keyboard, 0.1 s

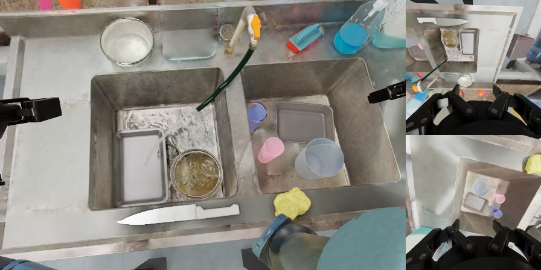R 506 672 343, -3 97 23, -95 4 -30, 88. L -270 437 190, -6 86 50, -99 0 -10, 88. Camera 1175, 4 95 32, 100 -4 0

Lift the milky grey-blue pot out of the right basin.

R> d9 f45 s2 k2 q3
